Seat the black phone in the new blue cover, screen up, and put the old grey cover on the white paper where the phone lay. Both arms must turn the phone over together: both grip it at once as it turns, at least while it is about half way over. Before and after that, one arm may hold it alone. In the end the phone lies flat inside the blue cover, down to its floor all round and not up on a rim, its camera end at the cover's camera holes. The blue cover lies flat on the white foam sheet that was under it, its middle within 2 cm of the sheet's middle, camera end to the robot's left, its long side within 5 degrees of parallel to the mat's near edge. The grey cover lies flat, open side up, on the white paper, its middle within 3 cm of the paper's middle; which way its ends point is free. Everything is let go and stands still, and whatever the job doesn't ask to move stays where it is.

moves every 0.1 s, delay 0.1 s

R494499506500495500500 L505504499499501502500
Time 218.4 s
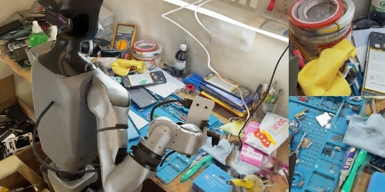C538 R534648404530560574591505459080e488641358 L473651514584531545549497413080e425664463

R488498512499490500500 L510507498499502504500
R479496522499482499500 L517511497498504507500
R473495528499477498500 L520513497498504508500
R466494535499471498500e513488497 L527518495497505511500
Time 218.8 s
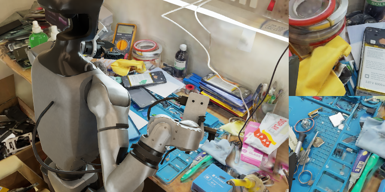C538 R530647408520561576596504471080e490640357 L477654512583536542546497411080e426663465

R461493539498468498500e521485498 L531522494496506513500
R457492542499465499500 L535525494495507515500
R455493542499465500500 L536528493495508516500
R456495539498466501500 L533527493495507515500
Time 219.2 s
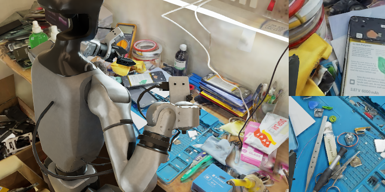C538 R517644422492562578599501510080e498636359 L489661510580550532538499407080e431661470

R457497537497467501500 L530525494496506514500
R463499530497472502500e535478520 L524519497497505512500
R468501524496477503500e528476518 L521515497497504509500
R475499519498483504500 L516511499498503507500e517494502
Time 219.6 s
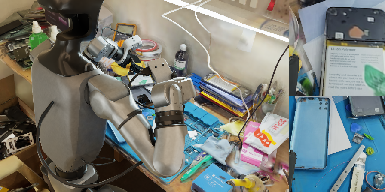C538 R504642433468565569590498544080e512632366 L498669508574563523531499405080e438658474

R480497517500486503500 L513508500499502505500
R489500509499492502500 L508502502501501503500
R495500504499496501500 L504497503
L503494502
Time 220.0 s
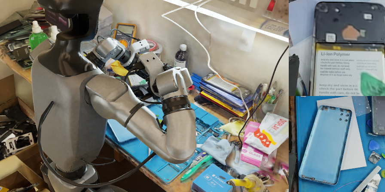C538 R497642438454565560580502560080e518627372 L502674507569570519528498404080e443656475

R501497501 L503494503
R501497502 L503493503
R502497502 L503493503
R502497502 L503493503
R502497502 L503493503
R501497502 L503493503
R501497501 L503493503
R502497501 L503493503
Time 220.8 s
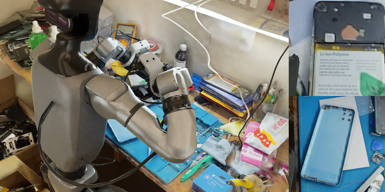C538 R497642438453565559580503561080e519626372 L502674507569570519528498404080e443656475

R502497501 L502495502
R502497502 L501497501
R502497502 L500498501
R502497502
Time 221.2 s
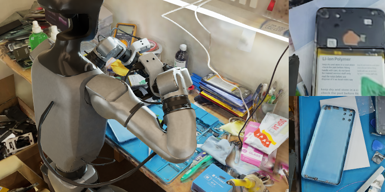C538 R496642438452565559579503561080e519626372 L503673507569569520528499404080e443656475

R502497502
R502497502
R502497502
R502497502
R501497501
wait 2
